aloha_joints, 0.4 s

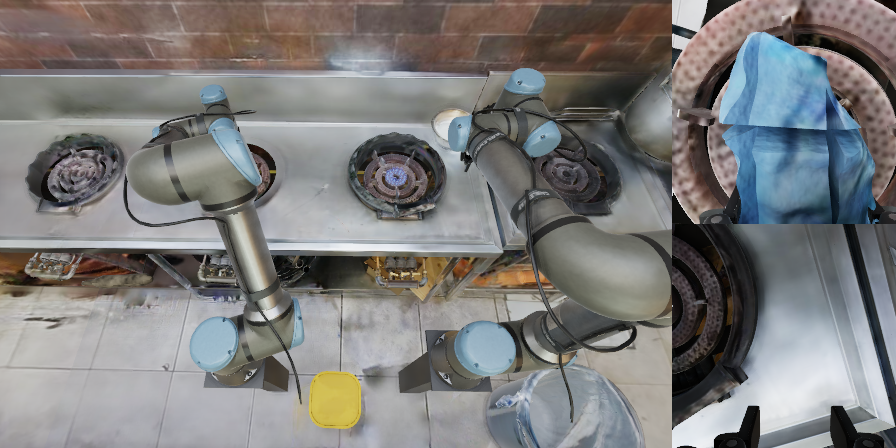R joints -83 -93 -104 -74 91 24, 506 -380 222, 0 0 -100, -30 -95 0, 49. L joints -71 -126 -87 -64 89 -87, 657 394 31, -10 -3 -99, 96 26 -10, 68. Camera -144 24 1051, 48 1 -87, 1 -100 0
[-1.242, -2.199, -1.515, -1.116, 1.558, -1.512, 0.78, -1.454, -1.625, -1.808, -1.298, 1.596, 0.420, 0.56]

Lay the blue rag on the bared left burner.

[-1.242, -2.209, -1.523, -1.099, 1.558, -1.512, 0.33, -1.454, -1.625, -1.808, -1.298, 1.596, 0.420, 0.56]
